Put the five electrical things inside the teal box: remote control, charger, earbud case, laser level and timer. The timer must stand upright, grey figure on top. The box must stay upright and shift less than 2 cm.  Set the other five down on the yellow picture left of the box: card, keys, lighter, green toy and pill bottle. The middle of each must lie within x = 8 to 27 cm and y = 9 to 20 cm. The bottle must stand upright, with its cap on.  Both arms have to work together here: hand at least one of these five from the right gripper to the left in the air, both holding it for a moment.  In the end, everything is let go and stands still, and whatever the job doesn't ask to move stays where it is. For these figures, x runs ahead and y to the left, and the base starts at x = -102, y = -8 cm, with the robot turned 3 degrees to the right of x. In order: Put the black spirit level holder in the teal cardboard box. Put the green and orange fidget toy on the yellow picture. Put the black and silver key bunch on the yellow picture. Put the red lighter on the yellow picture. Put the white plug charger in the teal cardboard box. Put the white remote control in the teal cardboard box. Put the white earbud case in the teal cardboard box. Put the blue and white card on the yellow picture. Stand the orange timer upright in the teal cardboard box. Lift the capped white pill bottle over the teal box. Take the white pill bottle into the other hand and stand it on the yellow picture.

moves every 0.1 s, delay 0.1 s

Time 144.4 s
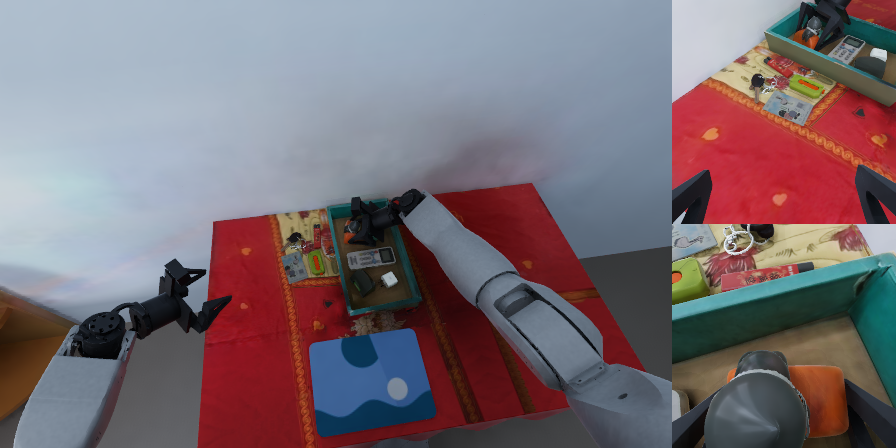C557 R510709378425566505508501600067e577632277 L437668320559550563573499432089e411632177 E492556

R497500499501500499519
R498499499501500499519 L500498500
R500501498500499499515
R500501497
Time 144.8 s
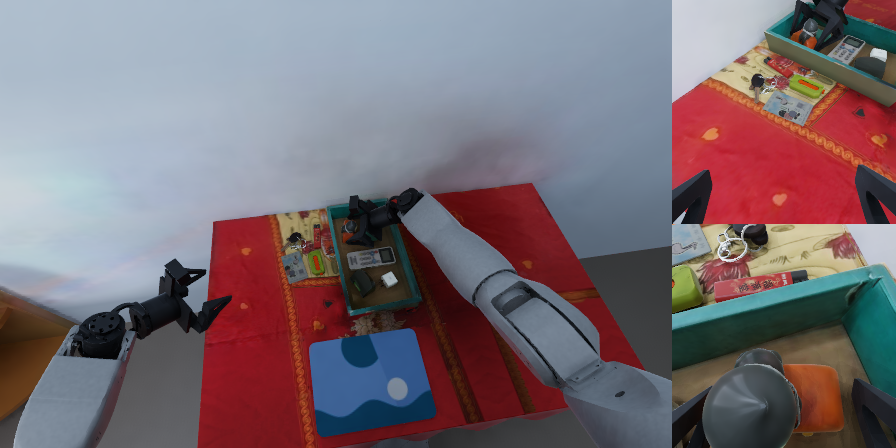C557 R509708379425566507509500600083e576632278 L437668320559550563573499432089e411632177 E492556

R501501498
hold
hold
hold
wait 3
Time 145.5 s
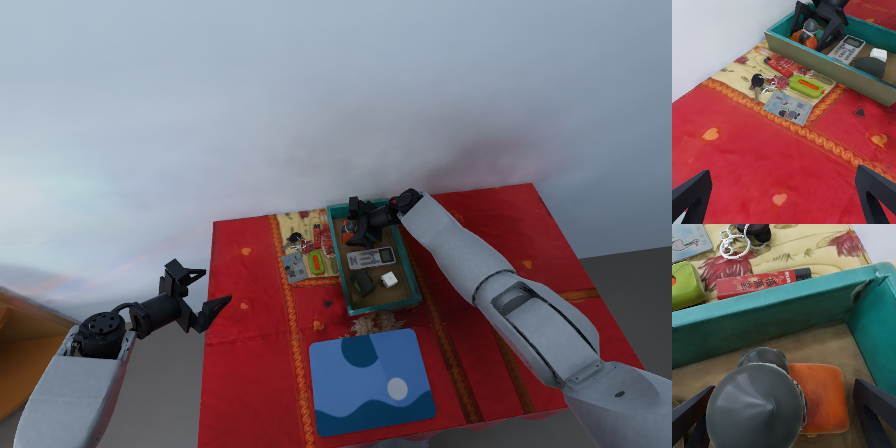C557 R509709378426567506508500600083e576632278 L437668320559550563573499432089e411632177 E492556

R500498500
R500498500
R500498500 L500498500
R500498500
R500498500
R500498500
R500498500
R499498500 L500498500
R500498500
R502492500
R505486500
R511473500
R518466499
R531464503502498498500
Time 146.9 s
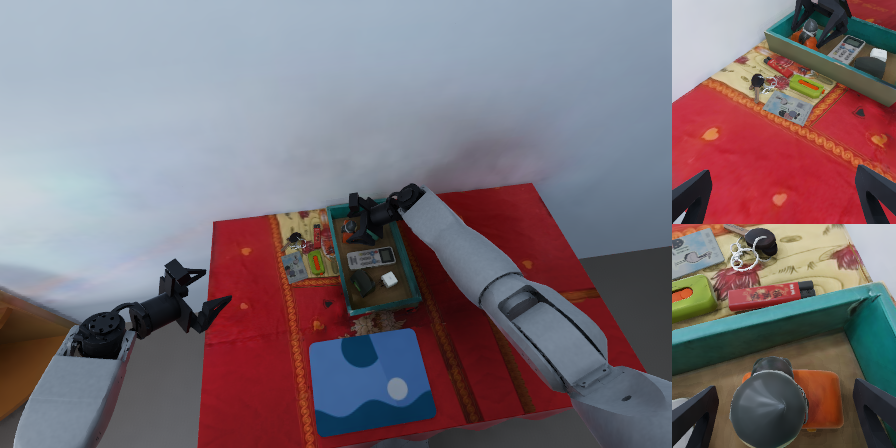C557 R510703377426567505507500600083e580632277 L437668320559550563573499432089e411632177 E492556

R539466506503495497500 L500498500
R543475510506487493488
R543485513509481490488
R536487518513475488492
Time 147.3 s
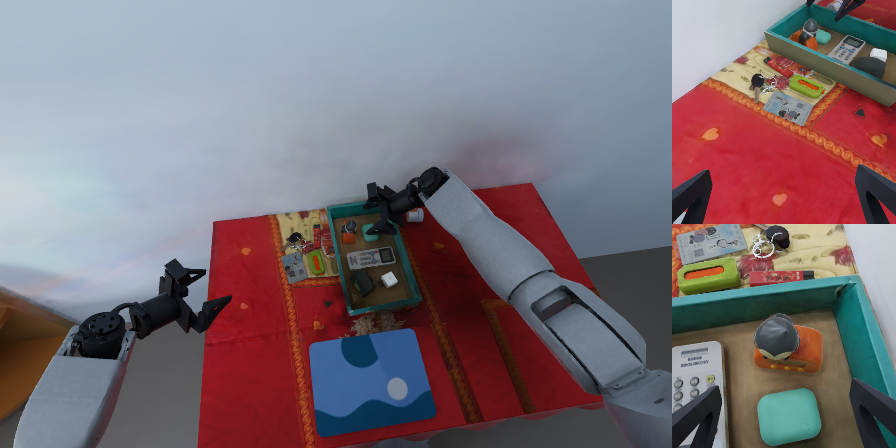C557 R523693378430571498492495600075e591630277 L437668320559550563573499432089e411632177 E492556

R531489518514471487500 L500498500
R526491515514468485500
R523491515514468485500 L500498500
R520491514514469486500 L500498500
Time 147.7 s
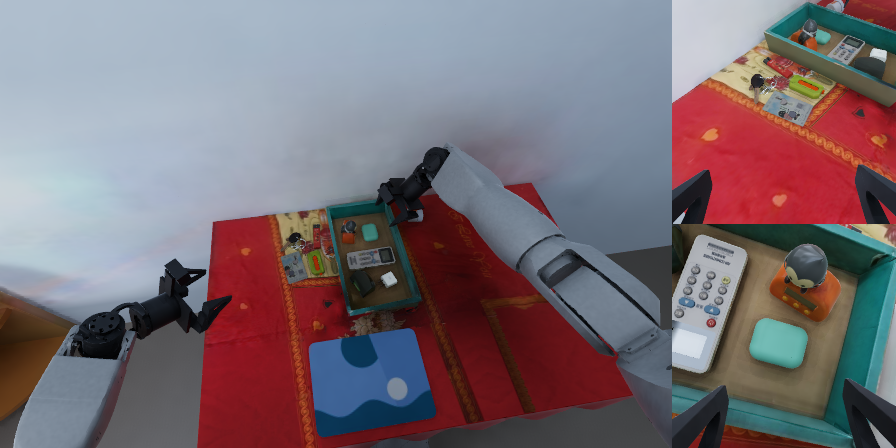C557 R534692381449585486449483584071e594621288 L437668320559550563573499432089e411632177 E492556

R520491513514471487500
R523493512514470486500
R525493512514468485500 L500498501
R528493513513469486500
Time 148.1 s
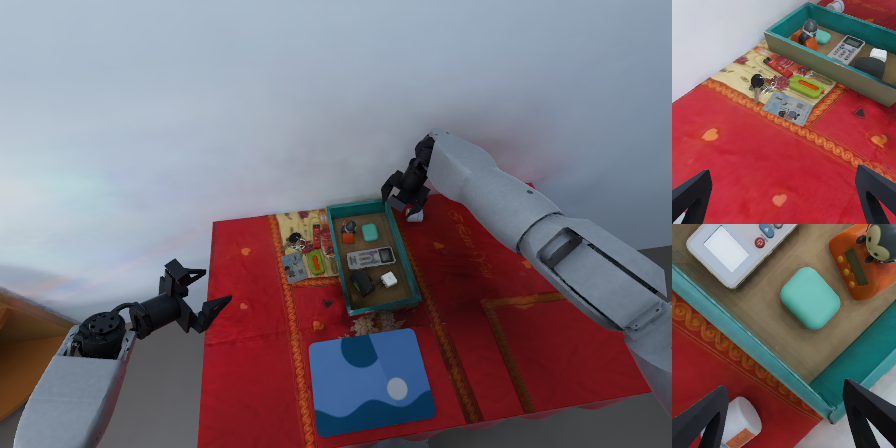C557 R543692385476596486414485549071e595615294 L437668320559550563573499432089e411632177 E492556

R528491516513470488500
R532495516511477490500 L500498500
R536500514508484492500e528467515 L500498500
R529504512505491495500e519469515
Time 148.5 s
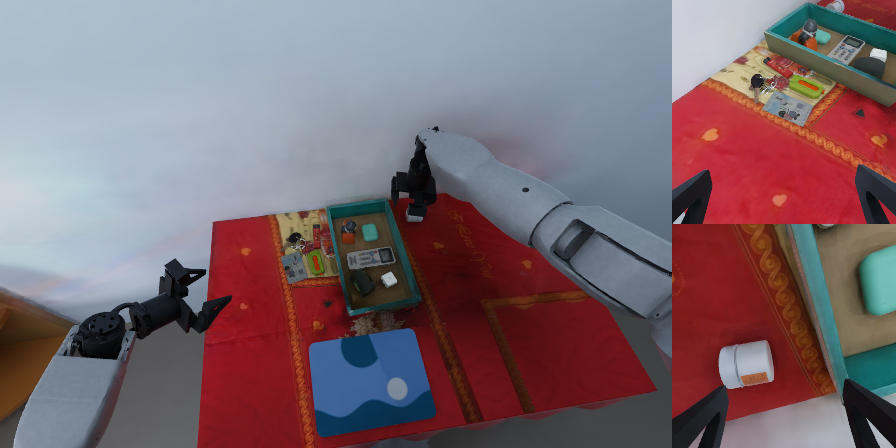C557 R552693388495600496401496510071e600610296 L437668320559550563573499432089e411632177 E492556

R523505514504494496500e508476513
R514502514503498498500
R503502508
R496503502
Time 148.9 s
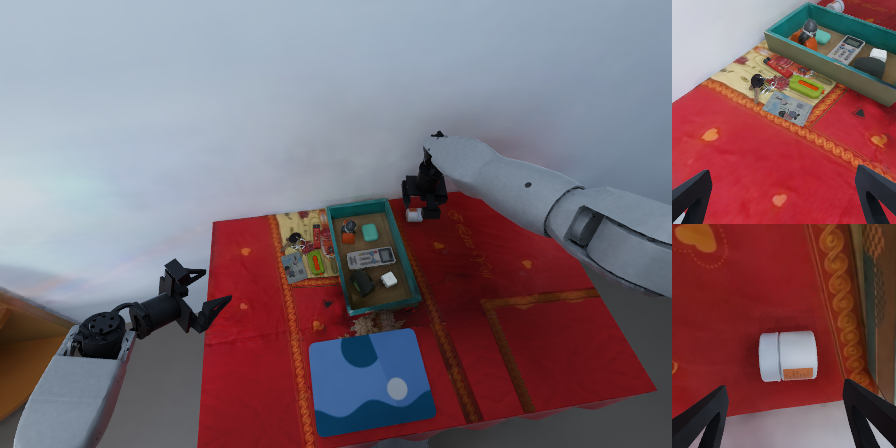C557 R561697392500600500400500503071e604603300 L437668320559550563573499432089e411632177 E492556

R495503499e498490506
R496500499e500490506
R498494504 L500498500
R498490507
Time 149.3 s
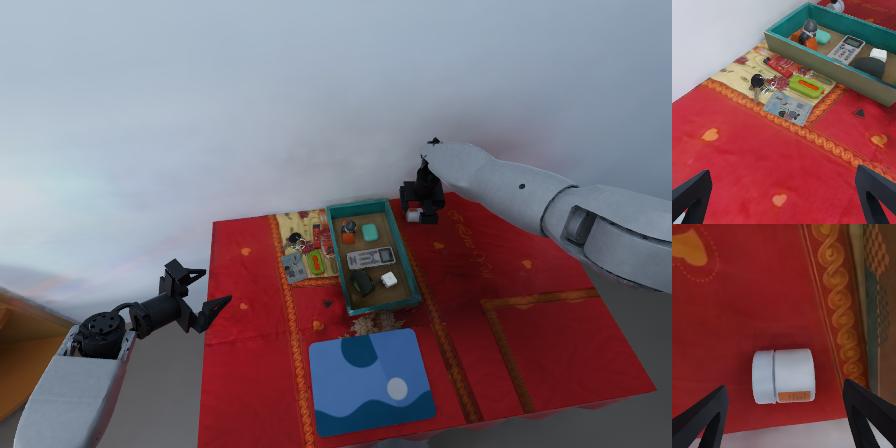C557 R559700390500600499400500502071e603602301 L437668320559550563573499432089e411632177 E492556

R499494504
R499497502
R500497501
R499497500
R499497501
R500498501
R500498500
R500498500
R500498500
R500498500
R500498500
hold
R501501502 L500498500
R501504503500498500500
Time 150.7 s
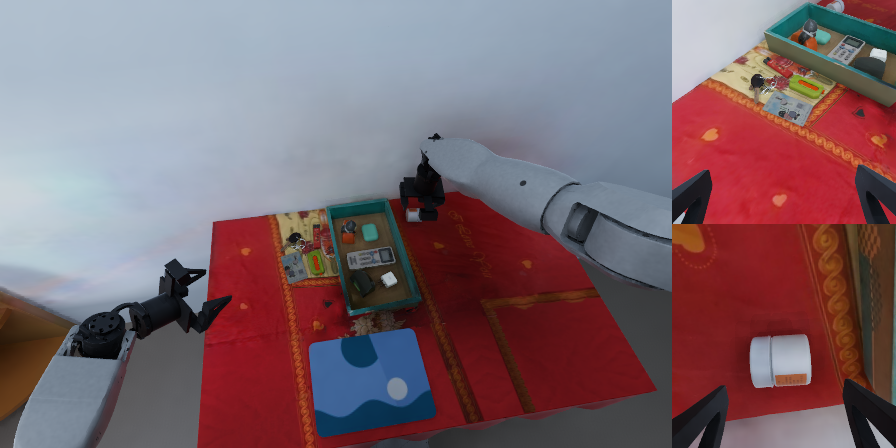C557 R559698391499600500400499502071e603602302 L437668320559550563573499432089e411632177 E492556

R502515504500496499500
R499523503499496500500e476497508
R497526500e473499506
R494520502
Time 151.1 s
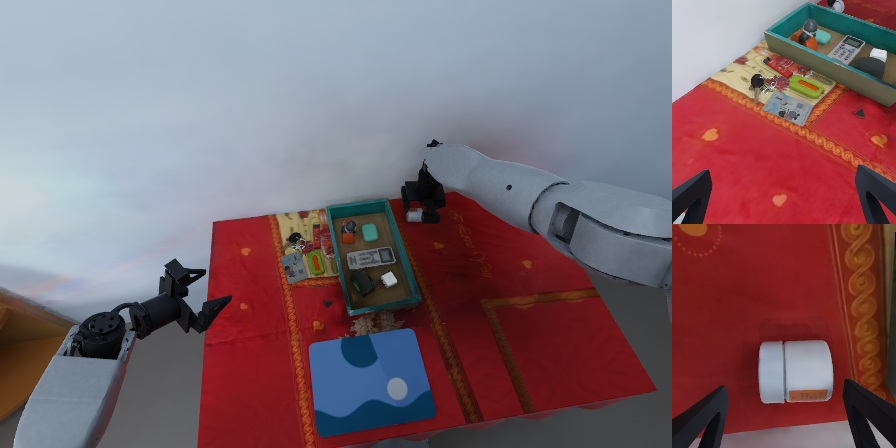C557 R561706393499600500400499499071e598602303 L437668320559550563573499432089e411632177 E492556

R494509503
R497506500
R500503498
R501501498
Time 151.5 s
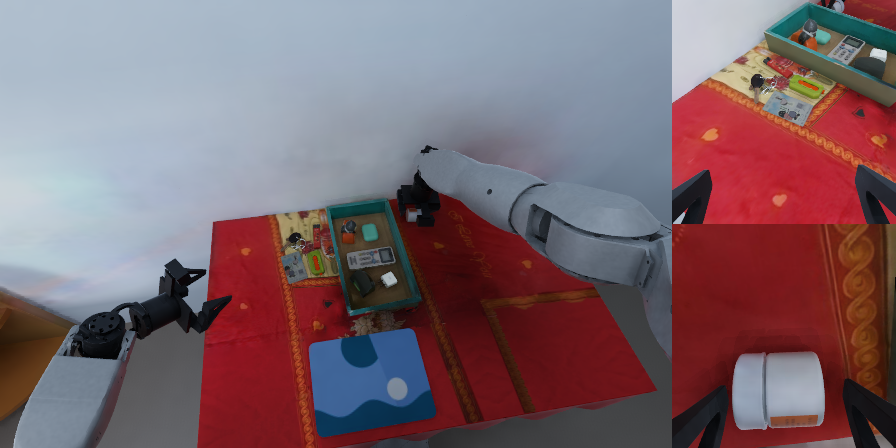C557 R559710394498600500400498499071e591603304 L437668320559550563573499432089e411632177 E492556

R501500498
R500500497
R501500498
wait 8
L500498500
R500499498
R500498498
R500498498 L500498500
R501498498
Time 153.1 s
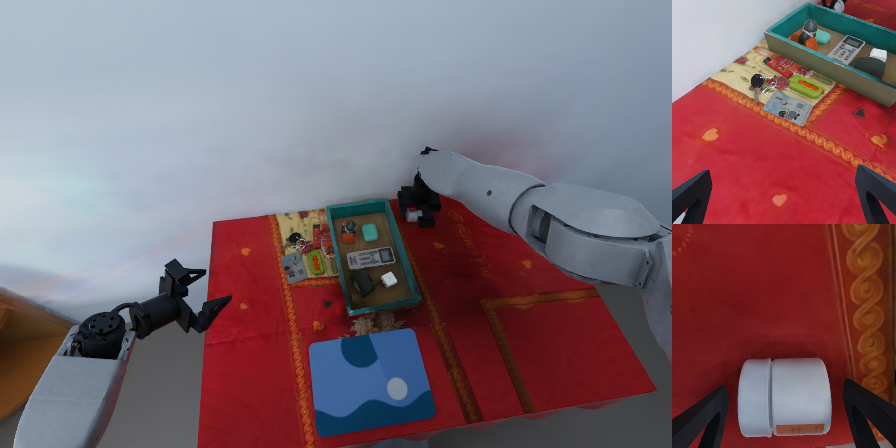C557 R560710393499600500400499498071e591603304 L437668320559550563573499432089e411632177 E492556

R502498499501500500466
R501498500501500500466
R502498501500500500479 L500498500
R501497501500501500494 L500498500
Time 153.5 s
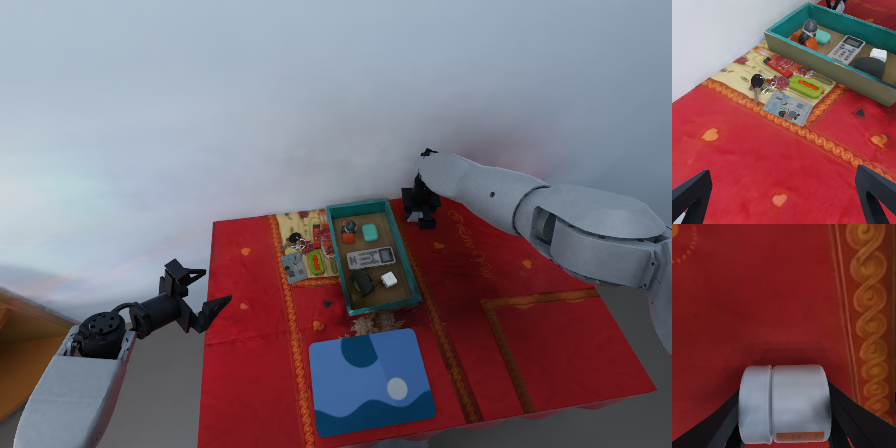C557 R560711392500600500400500497044e593603303 L437668320559550563573499432089e411632177 E492556

R499497501500501500494
R499497501500500500494
R499498501500500500504
R499497501 L500498500
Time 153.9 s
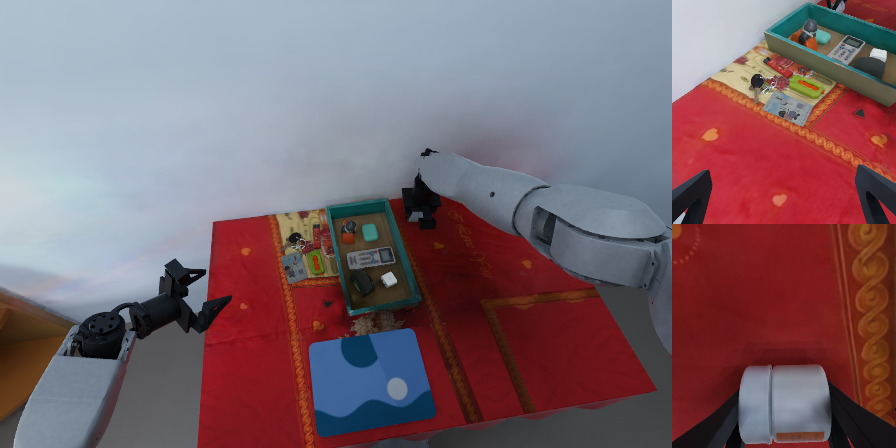C557 R560711392500600500400500498044e593603303 L437668320559550563573499432089e411632177 E492556

R499497501
R499498500
R499497501
R499498500
R499498500
R500498500
R500498501
R500498500 L500498500
R500498500
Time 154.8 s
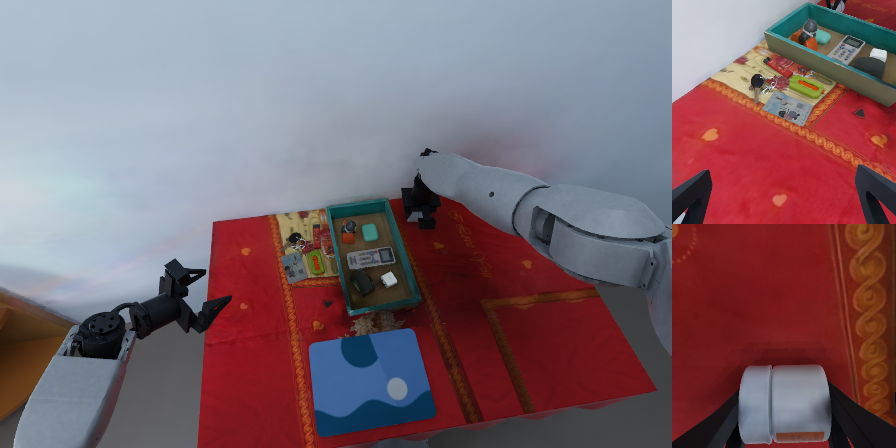C557 R560711393500600500400500498044e593603303 L437668320559550563573499432089e411632177 E492556

R501498500 L500498501
R501498500
hold
R501491500 L505498502503500501485
R501484500 L511498503506500503485
R501469500500500501490 L525500504511500506493
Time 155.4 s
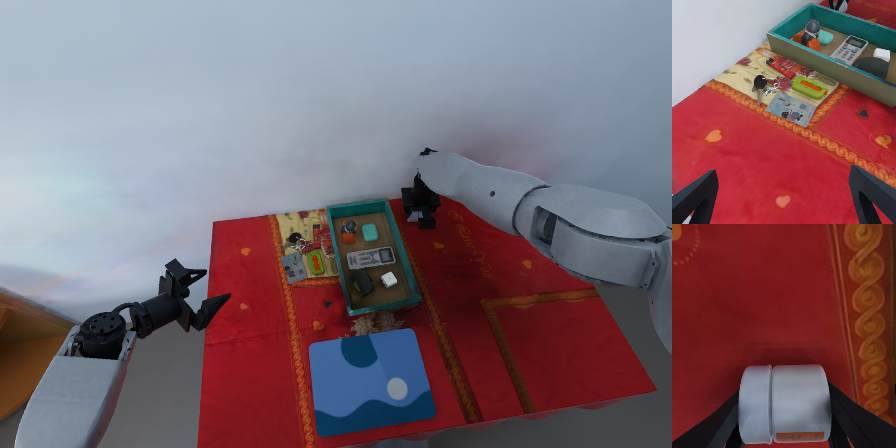C557 R560709392501600499400500498044e594603303 L437668321558549565574502432077e412633177 E492556

R504455502501500500504 L537499506516500507500
R497447501498505503500 L547501505519500508500
R492446497495510504500e526473506 L549502506520500509500
R479460488490518507500e511480506 L549500506520501509500
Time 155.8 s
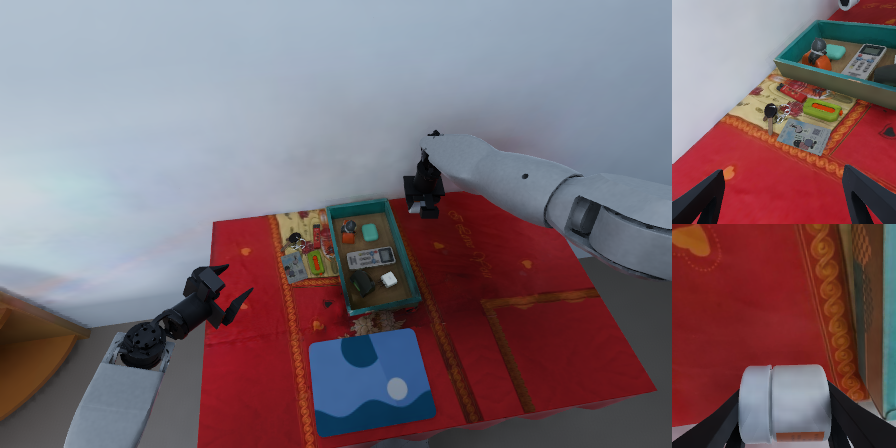C557 R558694390498600496400498503044e604598303 L451669324552539576572528437073e420637175 E492556

R471469484487523508500 L547498508521500509500
R464479480483528511500 L546498509521500509500
R463487477481530511500 L546500509520500509500
R466493476481529510500 L546502509520500510500
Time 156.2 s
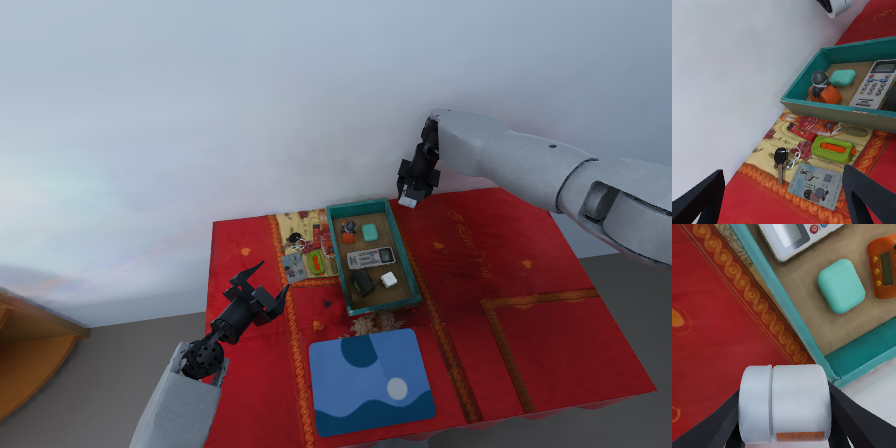C557 R547681385480596480408489539044e606594305 L470669327547521586566556450073e431641173 E492556

R471496477481527509500 L545499511521499510500
R470494476481529510500 L542499514518500508500
R468492476481530511490 L539500516515500507500
R467491473480531511490 L529497525510500504500
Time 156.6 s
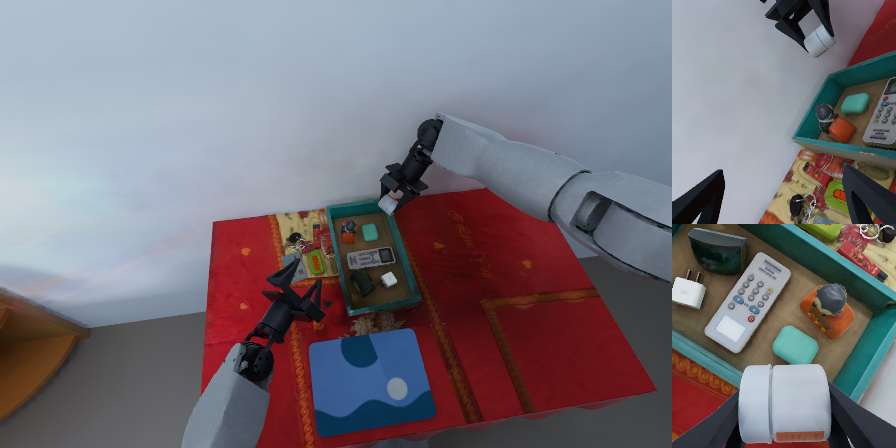C557 R533677377455584470435493576044e605600302 L488671330545504589557576468073e441646178 E492556

R467492472479531511504 L524496530505500502500
R466493471480530511500 L515494533
R465494470480530510500 L513494533
R465497468481526509490 L510496524
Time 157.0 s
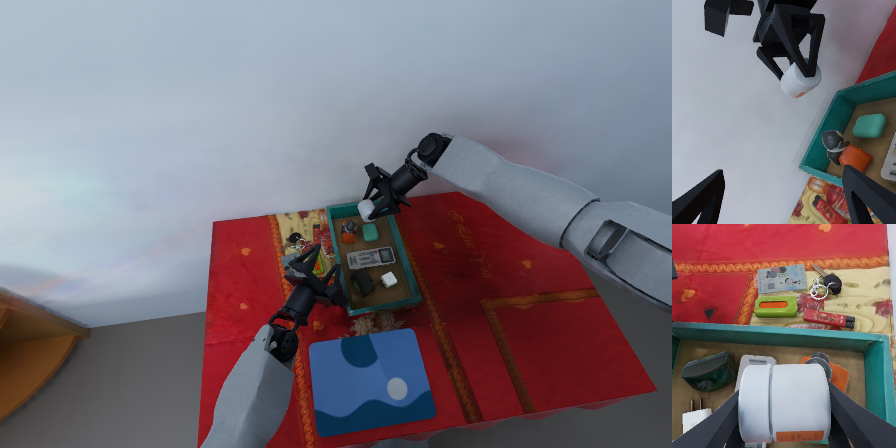C557 R517672369429566476476509597044e611608294 L497670341545498589555580474073e448649188 E492556

R464499466483523509490e506533464 L507497516
R472502473488516506504e501527471 L505498507
R477503478491511504500e498521477 L502502501
R485503484496504502500 L501502499
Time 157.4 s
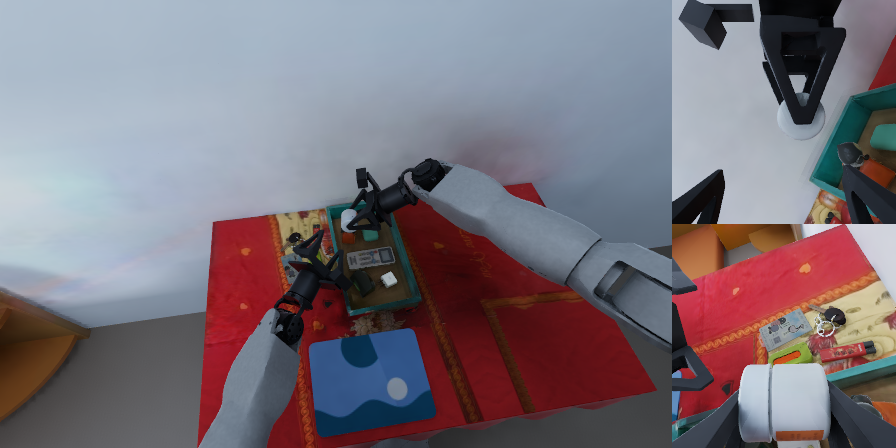C557 R507671361417555487503526596044e614617283 L498668347544497590555580475073e451650194 E492556

R492501492499500501490
R498497499
R499496501500500500504
R500496501
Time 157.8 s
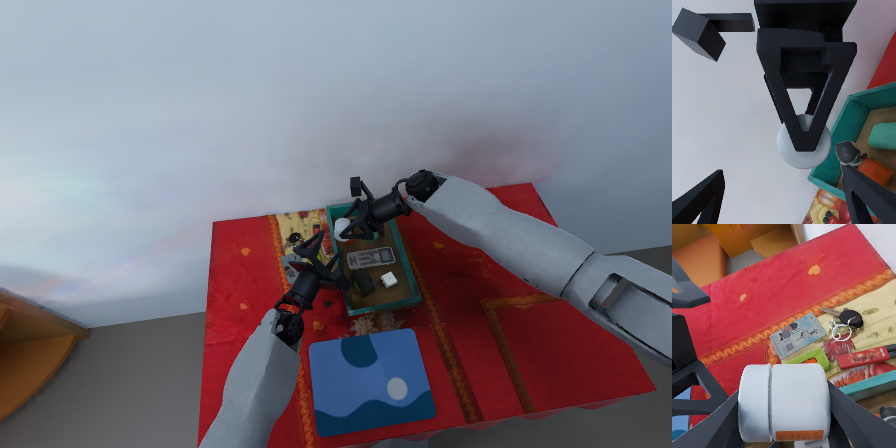C557 R503673357417554487504529595044e613620281 L498669347544497590555580475073e451650194 E492556

R500496501500500500490
R500496501
R500497501500500500504
R500497500
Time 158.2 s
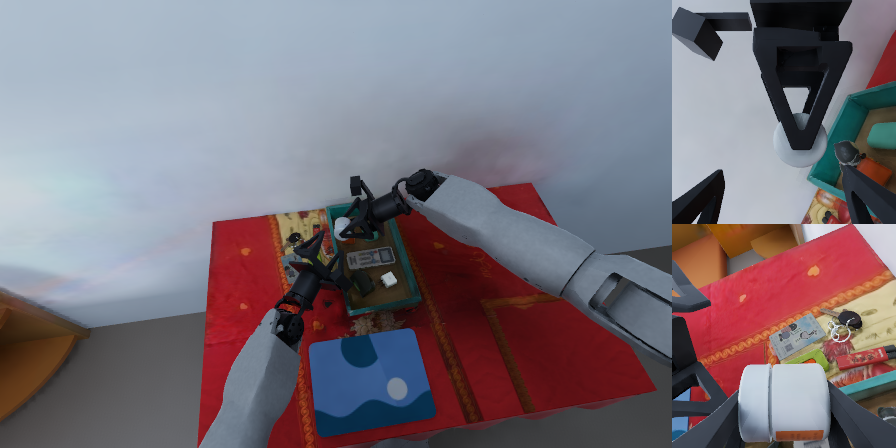C557 R503673357417554487504529596044e613620281 L499669347544498590555580475073e451650194 E492556

R500498500
R500498500500500500490
L501500502
R500499500500500500504 L502502505
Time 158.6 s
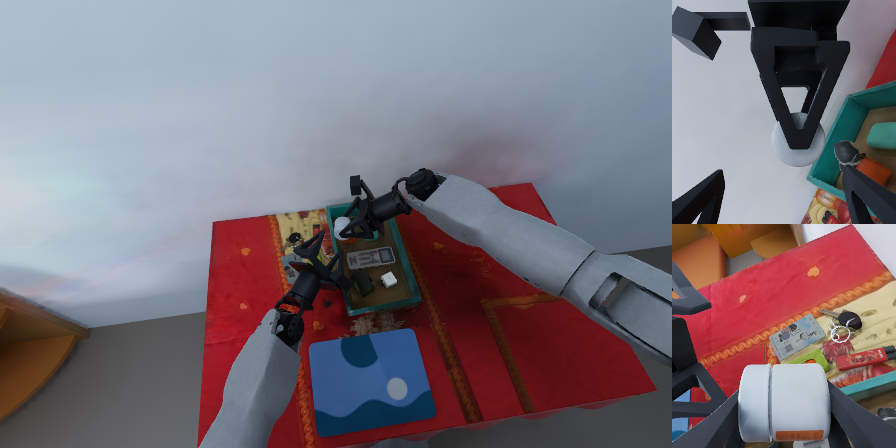C557 R503672357417553487504529596044e613620281 L499669347545498590555580475073e451650194 E492556

L505504512
L508504518
R500498500500500500490 L511499526
L513495530
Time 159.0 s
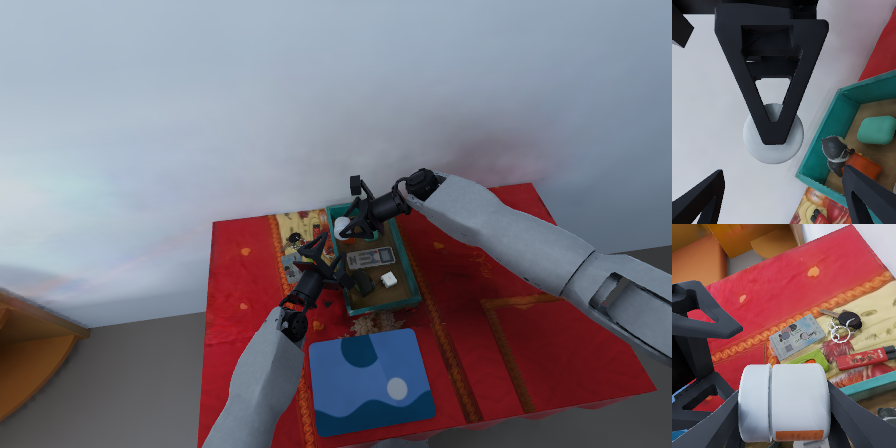C557 R503672357417553487504529596044e613620281 L501674350545500590554580473073e453651198 E492556

R500498500500500500504 L513493528
L511491525
L506492516
R500498500500500500490 L504494510
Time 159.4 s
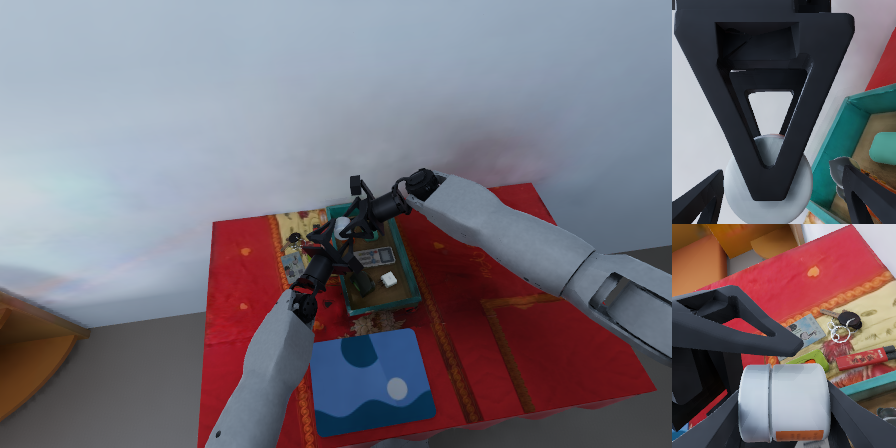C557 R503672357417553487504529596044e613620281 L505674360545499589554580473073e457651207 E492556

L501495505501500499460
R500498500500500500504 L500497502501500500460
L501496501501500500469
R499498500500500501490 L501496501500500500487
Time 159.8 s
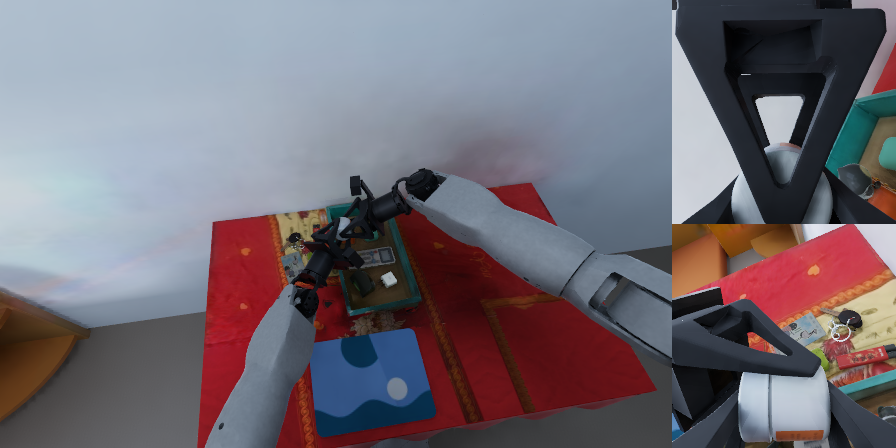C557 R503673357417554487504529595044e613620281 L505673362544498590555580475042e457651209 E492556

R499498500 L501496501500500500488
R500498500500500500504 L501496500500500500488
R500498500 L501497500
L501497500
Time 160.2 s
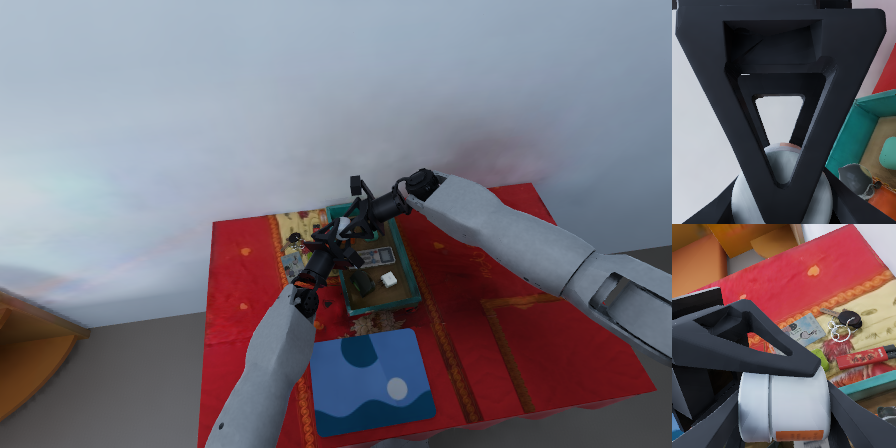C557 R503673357417554487504529595044e613620281 L505673362544498590555580475041e457651209 E492556

R500498500500500500490 L501497500
L501497500
R500498500500500500504 L501497500
L501498500
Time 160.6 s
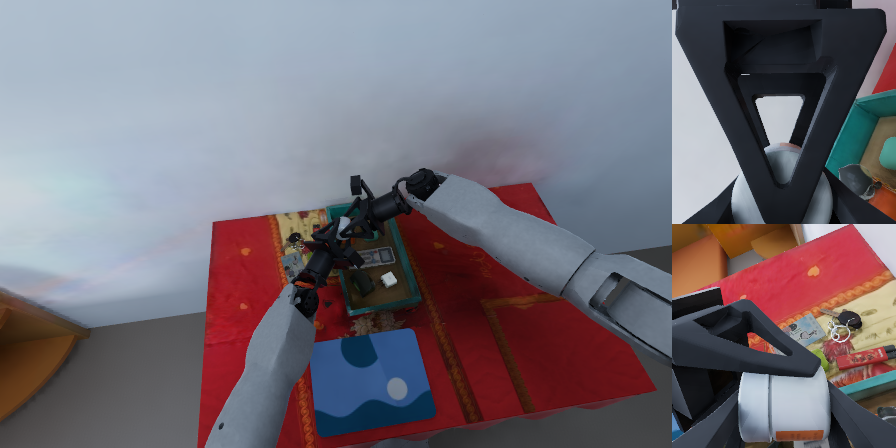C557 R503672358417553487504530595044e613620281 L505673362544499590554580474041e457651209 E492556

R500499500500500500490 L501498500
L500498500
R500499500500500500504
L500498500
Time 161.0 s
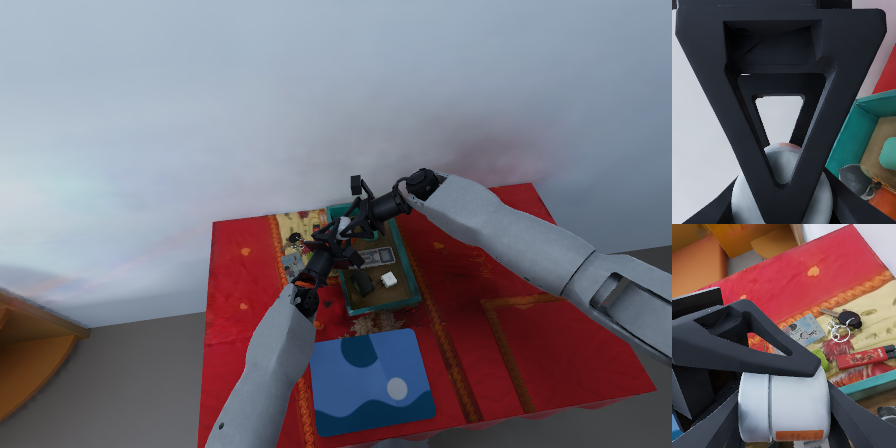C557 R503672358416553487504530595044e614620281 L505673362544499590554580474041e457651209 E492556

hold
R500498499500500500490
R500498500
R500499500500500500504 L500498500
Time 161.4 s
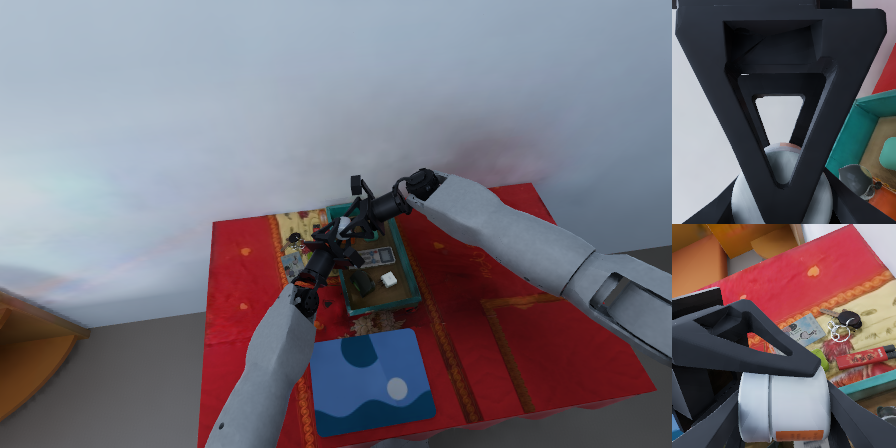C557 R503672358416553487504530595044e614620281 L505673362544499590554580474041e457651209 E492556

R500499500500500500523
R500498499500500500522
R500498499500500500516
L498498500
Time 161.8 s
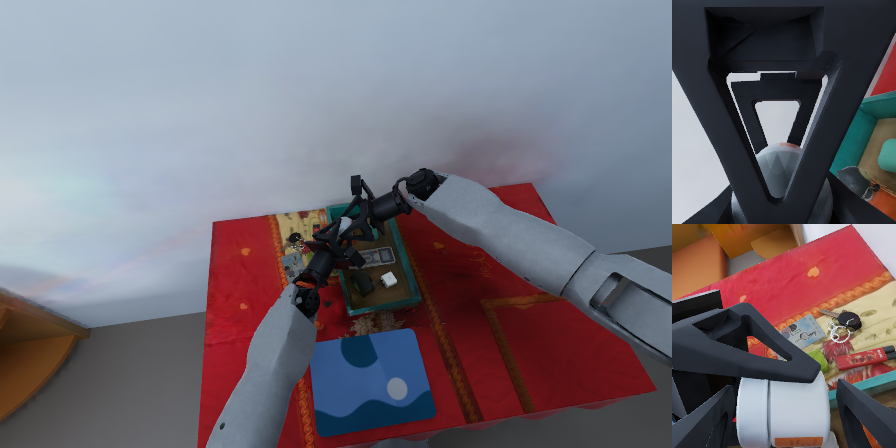C557 R503672358416553487504529596064e614620281 L506673362544499590554580474041e458651209 E492556

L498498500
R500498500 L499498500
L499498501
R505495501 L499498501
R510492502
R521486504
R531483505
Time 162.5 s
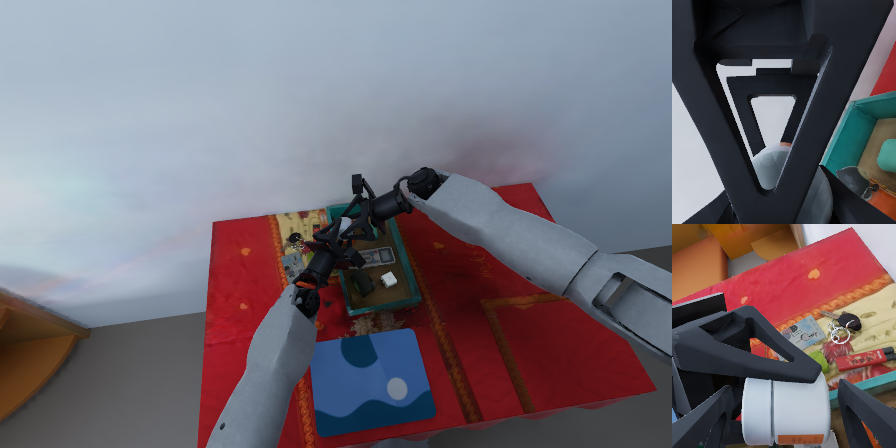C557 R505671358416553487503529596065e615619281 L506673362544499590555580474041e458651209 E492556

R538484504 L494499505498500499490
R541486503 L488499510495500499490
R541491499 L478503519485499500490
R541495496 L469503528478498500490
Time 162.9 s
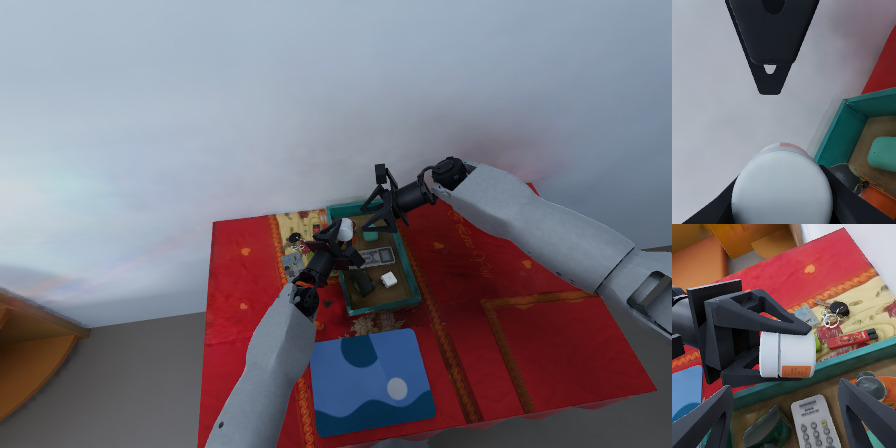C557 R518664359416553488504529596065e624615279 L505676363546506589555577467041e457651211 E492556

R541499493 L468503529472497499490
R541499492 L473506526467496499490
R539498494 L479510521464497499490
R538497495e520493484 L480510521464497499490
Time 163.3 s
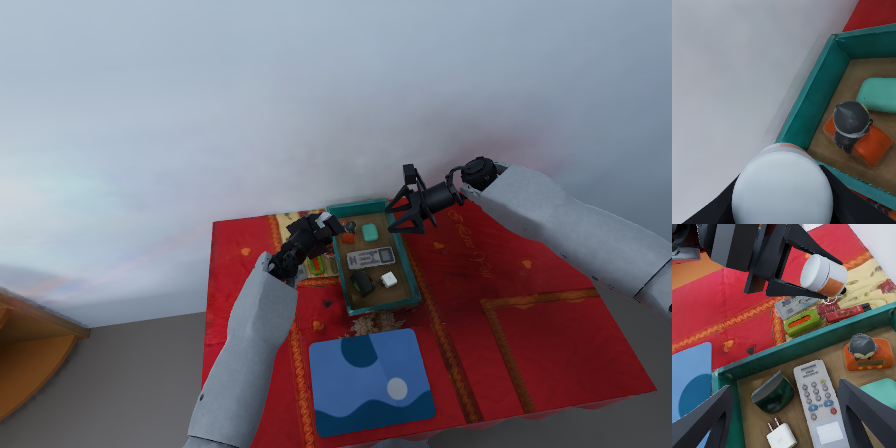C557 R532663357416553487504529596065e634611274 L493683371542545579557555438041e455649221 E492556

R535498495e518494485 L480508522468497499490
R520501494 L486501518480498499490
R518502493 L487501517482498500490
R511500495 L491504510484499500490
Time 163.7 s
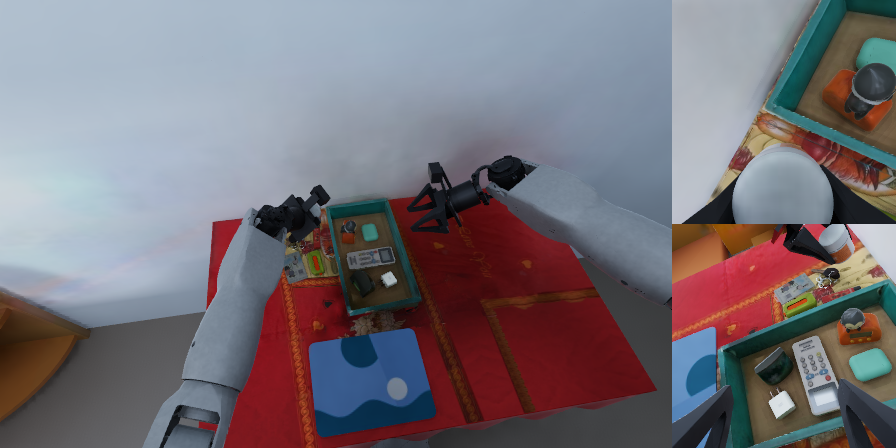C557 R544661357416553488505529596065e640609270 L485687378540572556560526424041e452644239 E492556

R510500496 L484508515483498500490
R508500498 L486500516490498499490
R509500497 L482499520488498500490
R506499498 L487497516491499500490
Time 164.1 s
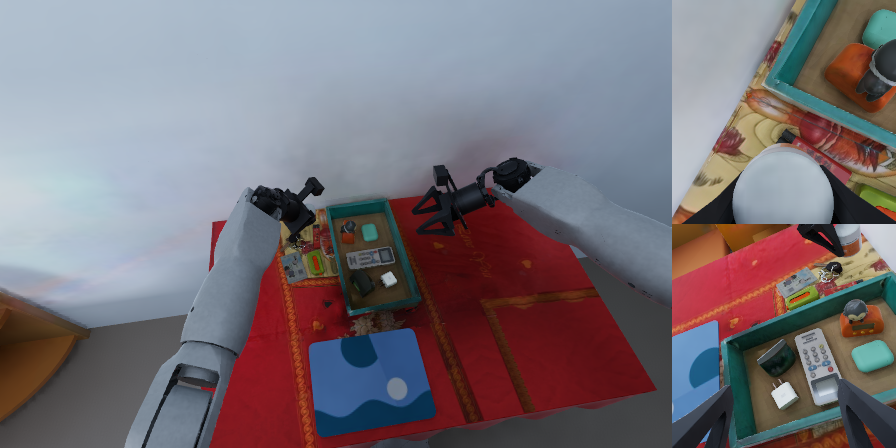C557 R547662355416553488504529596065e642608269 L481692381540583540561509421041e451638251 E492556

R504499498 L485504515492499500490
R502499499 L487505515494500499490
L493511508496500499490
R501499499 L499509504
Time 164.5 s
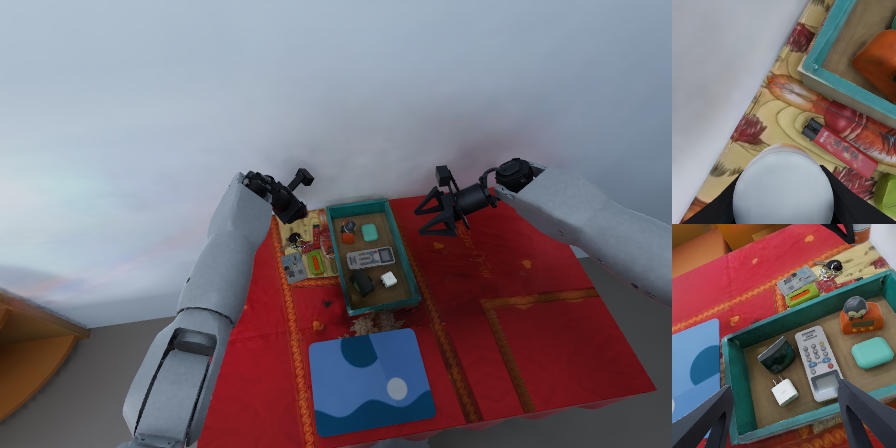C557 R548662355416553488504529596065e642608268 L474695386539586532562500421041e451632261 E492556

L503504502
L504505499
L502501500
L501499501
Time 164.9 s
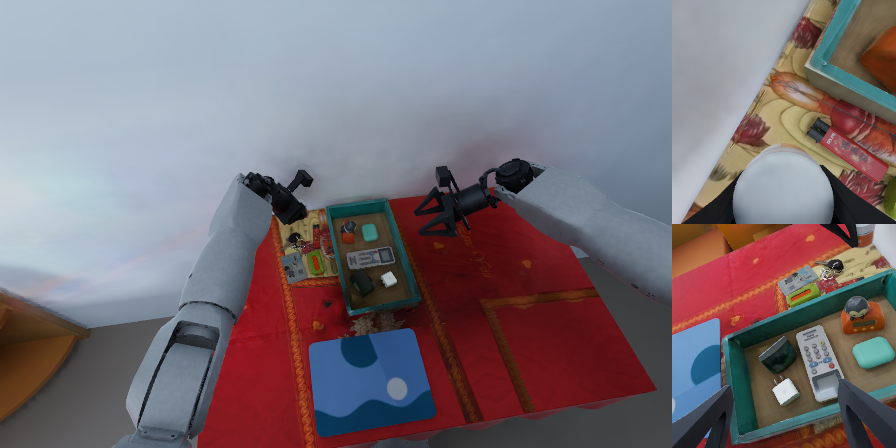C557 R548662355416553487504529596065e642608268 L475697387540586531562500421041e451631263 E492556

R501498500 L502498501
L502498501
L502498501
L501498500
L501498500
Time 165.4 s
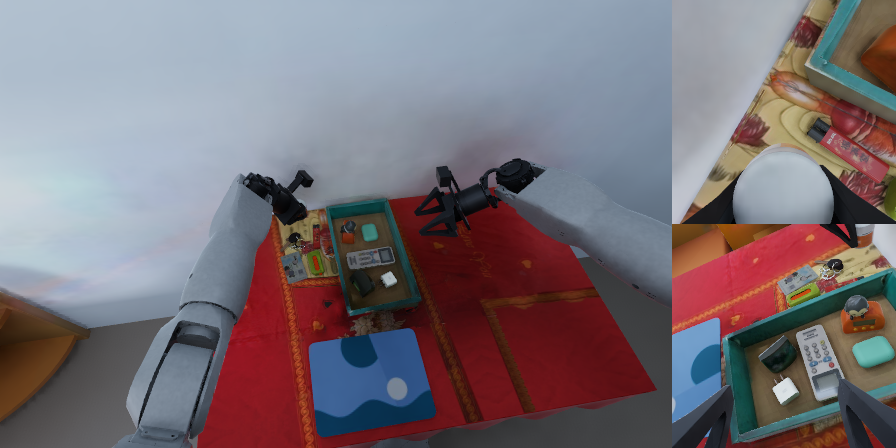C557 R548662355416553487504529596065e642608268 L475697387540586531562500421041e452631263 E492556

L500498500
L500498501
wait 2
R499498500 L501498499
L500498500
R499498500
L500502499
L500507497
L500518497
L500527496
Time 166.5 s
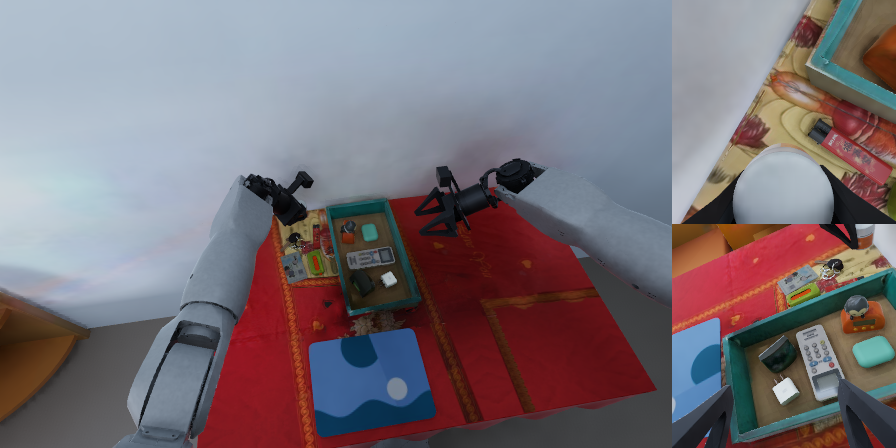C557 R548662355416553487504529596065e642608268 L475699387540586532562501421041e452631263 E492556

L500527496
L501520499
L500511500
R500498500 L500501503
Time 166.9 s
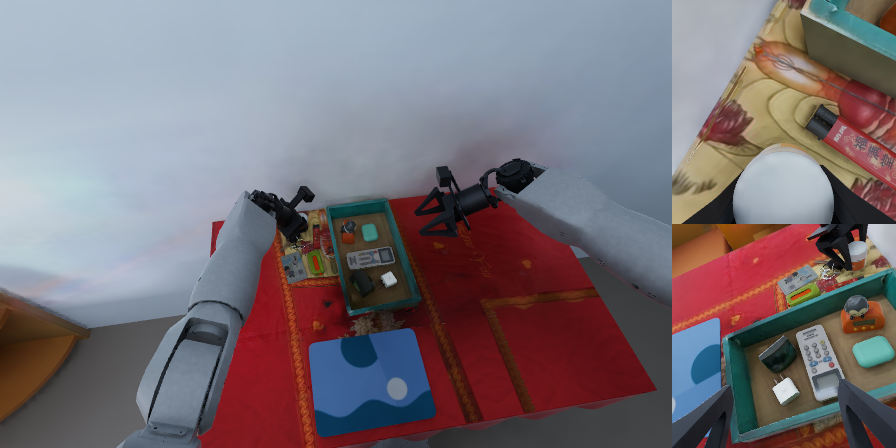C557 R548662355416553487504529596065e642608268 L475711385540587531562499421041e455630264 E492556

L501496504500500500521
L500496503500500501521
L500497501500500501516
R500498500 L499497501
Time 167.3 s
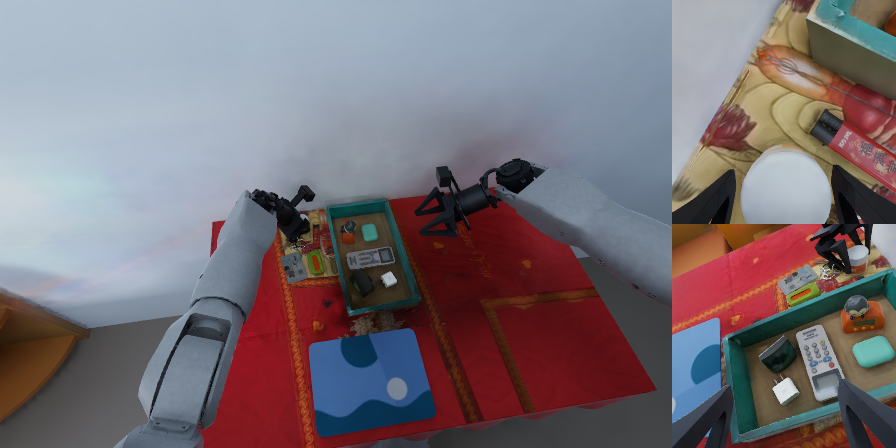C557 R548662355416553487504529596065e642608268 L475711386540586531562500421060e455630266 E492556

L499498500
L499498500
hold
L499498500
L499498500
L499498500
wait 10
L499493499
L497488498
L493476495
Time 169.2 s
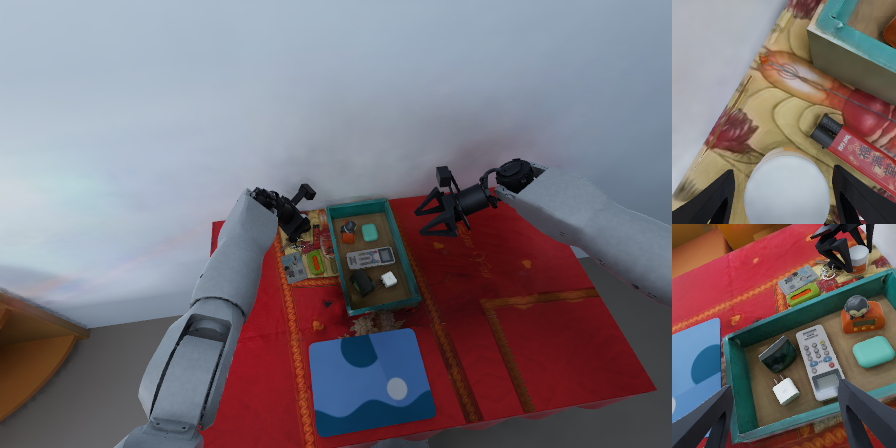C557 R548662355416553487504529596065e642608268 L476708386540586532562500421061e455630265 E492556

L486470490
L478465485
L474464482
L469462478
